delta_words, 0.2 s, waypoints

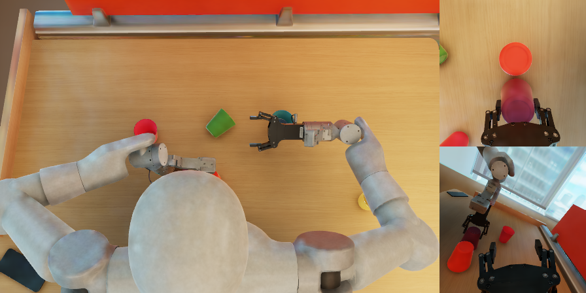R 102 1009 354, -100 0 0, 0 -50 87, 70. L -114 1175 260, 26 97 0, 1 0 -100, 59. Camera 1257, 0 96 29, 100 0 0

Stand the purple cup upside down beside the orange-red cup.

R right 1 away 1 tipaway 0 open 1 L right 3 down 8 tipright 1 close 41
